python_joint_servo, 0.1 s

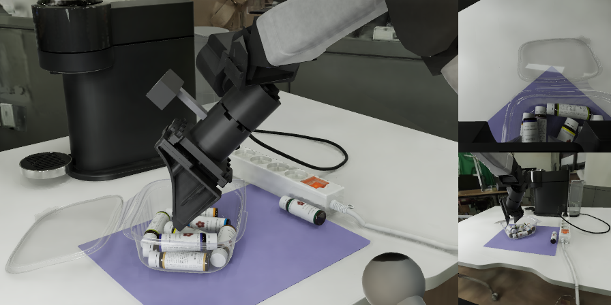R joints -4 137 106 -34 -37 -44, 528 38 71, 39 57 -72, 77 -63 -9, 37. Camera -28 394 421, 74 -57 -37, -61 -79 0
arm.servo_j([-0.076, 2.385, 1.852, -0.591, -0.647, -0.775])
arm.gripper.move(0.037)

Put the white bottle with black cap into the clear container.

arm.servo_j([-0.122, 2.256, 1.840, -0.589, -0.608, -0.731])
